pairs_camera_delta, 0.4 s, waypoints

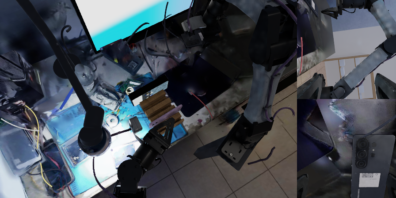R 215 -259 813, -13 36 92, -30 -90 31, 89. L 59 74 583, 61 -75 27, 9 -27 -96, 61. Camera 762, 0 -35 -94

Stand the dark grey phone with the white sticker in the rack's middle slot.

R: position x=+25 y=-37 z=+29 rotation rx=-1.3 ry=+3.3 rz=+0.0 grip=+1 | L: position x=-2 y=+1 z=+10 rotation rx=-5.7 ry=+4.8 rz=-2.8 grip=-1
